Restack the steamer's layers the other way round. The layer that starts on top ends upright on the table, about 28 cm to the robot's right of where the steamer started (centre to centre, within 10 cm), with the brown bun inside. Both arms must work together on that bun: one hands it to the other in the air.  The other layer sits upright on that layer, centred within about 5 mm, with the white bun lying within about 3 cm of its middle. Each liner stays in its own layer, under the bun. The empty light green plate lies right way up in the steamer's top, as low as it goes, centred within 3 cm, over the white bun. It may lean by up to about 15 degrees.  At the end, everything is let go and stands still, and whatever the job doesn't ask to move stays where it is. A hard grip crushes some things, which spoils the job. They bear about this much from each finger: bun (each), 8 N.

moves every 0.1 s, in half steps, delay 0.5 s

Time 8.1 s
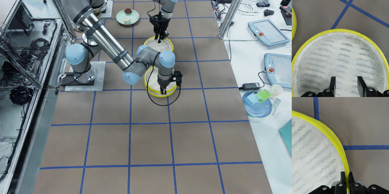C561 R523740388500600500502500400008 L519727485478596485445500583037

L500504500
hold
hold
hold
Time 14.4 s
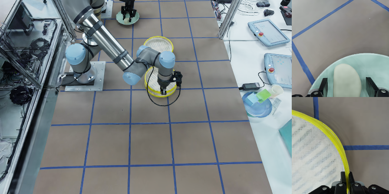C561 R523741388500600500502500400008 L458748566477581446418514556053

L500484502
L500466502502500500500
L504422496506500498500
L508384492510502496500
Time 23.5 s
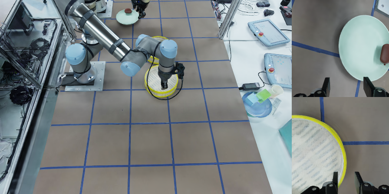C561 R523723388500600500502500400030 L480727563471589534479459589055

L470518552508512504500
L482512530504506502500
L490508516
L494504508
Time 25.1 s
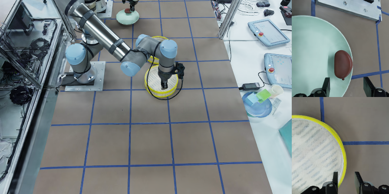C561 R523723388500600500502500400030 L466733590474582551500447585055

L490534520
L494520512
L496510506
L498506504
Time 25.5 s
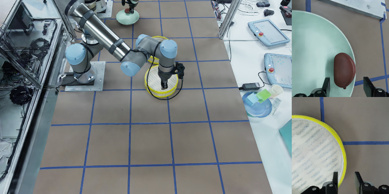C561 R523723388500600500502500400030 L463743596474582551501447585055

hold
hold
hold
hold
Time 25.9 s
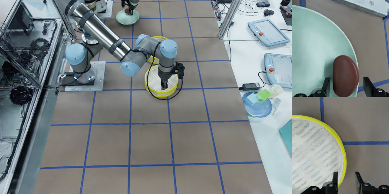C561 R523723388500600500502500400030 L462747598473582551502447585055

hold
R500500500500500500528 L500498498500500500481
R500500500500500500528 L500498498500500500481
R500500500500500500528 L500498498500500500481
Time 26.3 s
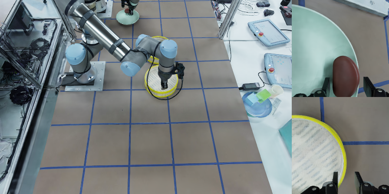C561 R523723388500600500502500400030 L462747598473582551502447585055

R500500500500500500528
R500500500500500500519 L502498498500500500489
hold
R500484500504494498500
R500468500506488496500
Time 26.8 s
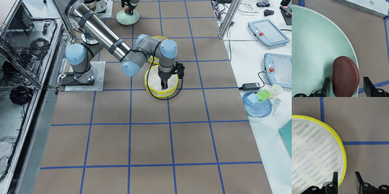C561 R523723388500600500502500400035 L462747598473582551502447585051

R502440514512474488500 L502482498
R502416526518462482500 L502466494
R502410560526448476500 L512430480
R500410588530436470500 L520398466
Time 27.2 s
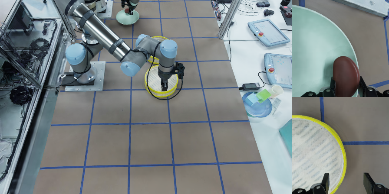C561 R523723388500600500502500400058 L462747598473582551502447585036

R500428626534430468500 L544392428494476494500
R499446654536426466500 L566394394486452488500
R497470678536426466500 L585416358478428482500
R497484692536426466500 L601436334474414478500
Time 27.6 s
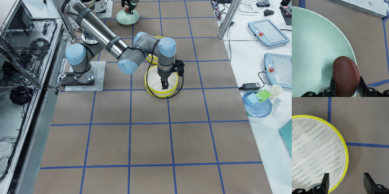C561 R523717390504600505511504401058 L462745598473582551502447585036

R497494700536426466500 L611454320472406478500
R497500704534428466500 L617464312470402478500
R495504706534428466500 L621470308470400478500
R495504708534428466500 L623472306468400478500
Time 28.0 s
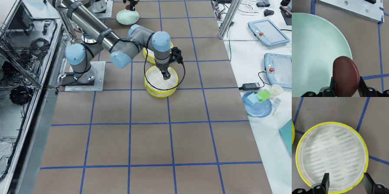C561 R523708405514596523543515411058 L468732588470584545490451586036

R493504708534428466500 L625472304468400478500
R493504708536428466500 L627474304468400476500
R493506704534428468500 L627474304468400476500
R493508700534430470500 L627474304468400476500
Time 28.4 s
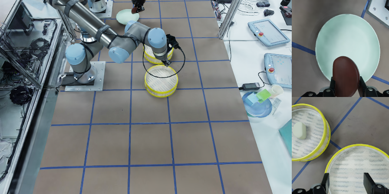C561 R523707426517590539567518428058 L480727569466591524457462582036

R493508686532434472500 L623474312470404478500
R493508674530440474500 L617474322470408480500
R495506650526448476500 L603478344474420482500
R494504630522456480500 L589480366478432484500
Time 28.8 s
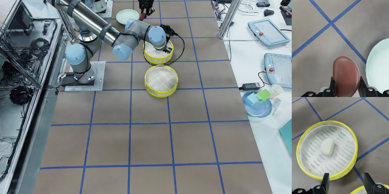C561 R522707454514580558590515458058 L497723543472596495420480556036

R496504600518466484500 L568486398482448488500
R496502578514474488500 L550490424486462490500
R498502550510482492500 L532496452492476494500
R498502532506488496500 L518498472496486496500
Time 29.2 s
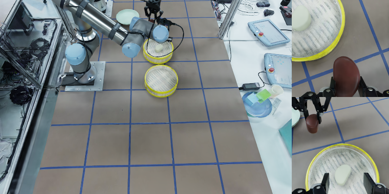C561 R522708474507572569598508482058 L510720523486596477404492526036

R500502518502494498500 L510500484498492498500
R500502508 L506502492
R500502504 L504504496
L502504500
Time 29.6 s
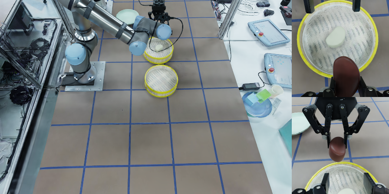C561 R521708487500566575600501498058 L519718509498595467400499503036

L502504500
hold
hold
hold
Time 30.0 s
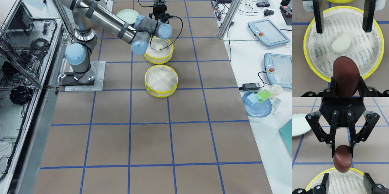C561 R521708490499564576600500502058 L521718507501594466400500498036

hold
hold
hold
R500512514
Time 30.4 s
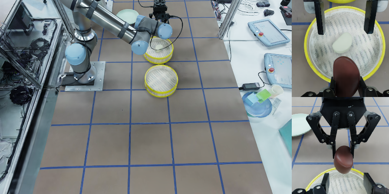C561 R521708490499565576600500502058 L521718507501594466400500498036

R498524528
R496544552
R492558570
R492556568
R492550562
R494534544
R496522528
R498512516
R498506508
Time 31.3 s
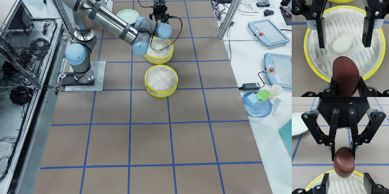C561 R521714496499565576600500502058 L521718507501594466400500498036

R498502504
hold
hold
hold
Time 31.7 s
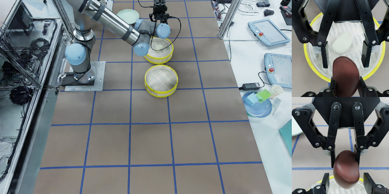C561 R520718501499565576600500502058 L521718507501594466400500498036

hold
hold
hold
hold
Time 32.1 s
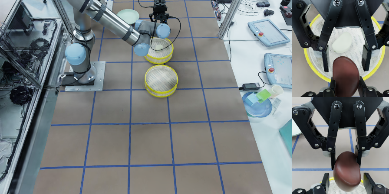C561 R520718502499565576600500502058 L521718507501594466400500498036

hold
hold
R502500500500500500478
R502502500500500500478
R500502500500500500478
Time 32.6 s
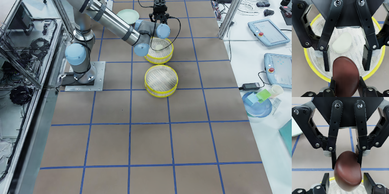C561 R520718502498564576600500502058 L521718507501594466400500498036

hold
R500502500500500500487
hold
hold
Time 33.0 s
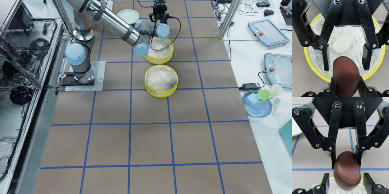C561 R520718502499564576600500502058 L521718507501594466400500498036

hold
hold
hold
hold
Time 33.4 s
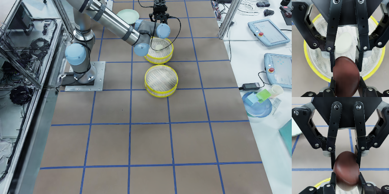C561 R520718502499564576600500502037 L521718507501594466400500498036

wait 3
L500500500500500500519
L500500500500500500519
L500500500500500500519
L500500502500500500519
L500486512500500500511
L498474524
R500500482 L490454558498498504500
R500502466 L484440586498494506500
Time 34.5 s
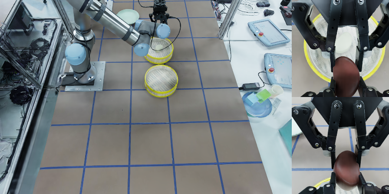C561 R520718502499564576600500502037 L521718507501594466400500498040

R502502424 L460454626494484518500
R504502390498500500500 L439476656492472528500
R505502348496500500500 L421498680490462538500
R505502318494500500500 L407516694488456544500
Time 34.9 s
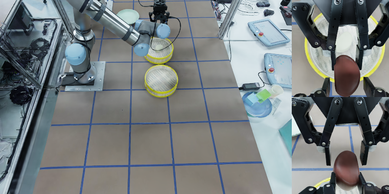C561 R520718502498564576600500502037 L521716508501594466400500498055

R507502296494500500500 L399526700486454546500
R505502284494500498500 L395530702486452548500
R505502278494500498500 L393532704484450548500
R505502276494500498500 L393534704484450548500
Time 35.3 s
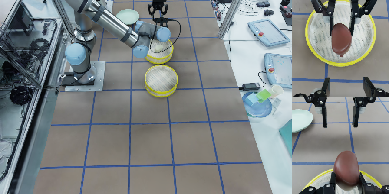C561 R520719492498565576600501502037 L516711524496593464401492490055

R505504274494500500500 L393534704484450548500
R505506274494500500500 L393534702484450548500
R505520278492500500500 L393532702486450548500
R503532282492500500500 L395532702486450548500
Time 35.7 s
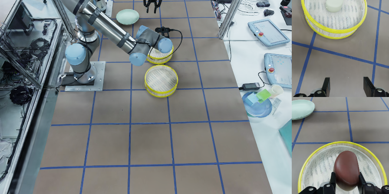C561 R521720471498567575600501502037 L506714546487590458407475474055

R503570320494500500500 L393534702486450550500
R501602354 L393538700484450550500
R502618404 L399562674482446552500
R502622440 L403588648482444554500
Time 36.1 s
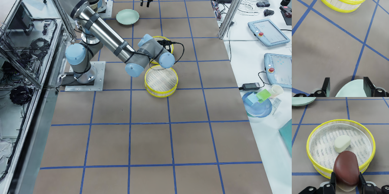C561 R522720440499569573600500502037 L492719574479583448423453456055

R500602468 L422606598484450550500
R498582484 L438614554486456544500
R498554494 L458598522490466534500
R500532496 L474580502492476524500
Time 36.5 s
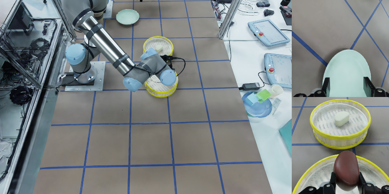C561 R523729420498570571600500502037 L480723599475575439445437445055

R500518498 L484554496494484516500
R500510498 L492532496496492508500
R500506500 L496518496498496504500
L498508498
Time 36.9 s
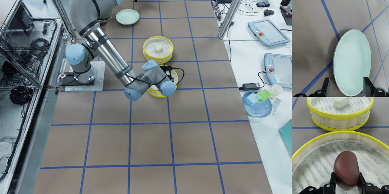C561 R523741416499571571600500502037 L471735611474566429471425441055

L498504498
hold
hold
hold
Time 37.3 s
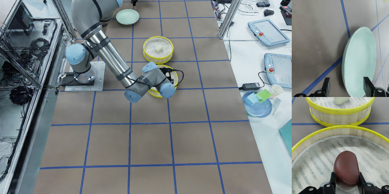C561 R523743416499571571600500502037 L469742610475563426479422441055

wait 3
R500498500500500500518
R500498500500500500518
R500498500500500500518
R500498500500500500518
R500480494500500500509
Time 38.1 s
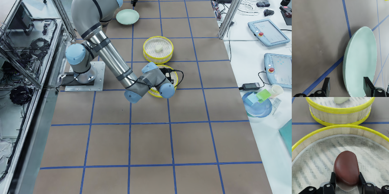C561 R523743416499571571600500502037 L469742610475562426480422441055

R500462490
R502420484
R502382478
R502378498492516506500
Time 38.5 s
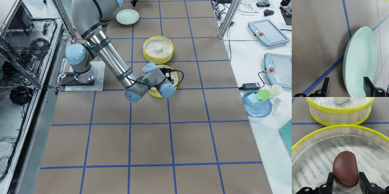C561 R523743416498571571600500502055 L469742610475562426480422441055

R500384516486532512500
R498414550474558522500
R498440578466580532500
R498464600460596538500
